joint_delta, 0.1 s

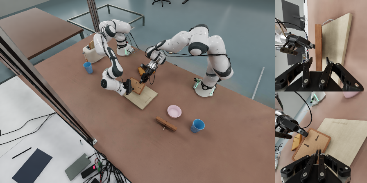R joints 8 68 46 -67 -4 98 -74, 424 -28 61, -67 22 -71, 70 51 -50, 8. L joints -46 35 -32 -122 100 109 -58, 331 10 77, 87 -4 -49, -49 -1 -87, 58. Camera 1017 493 1056, -48 -37 -80, -60 80 -1

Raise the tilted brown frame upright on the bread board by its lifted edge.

R500500500500500500500492 L500496498499497500502458
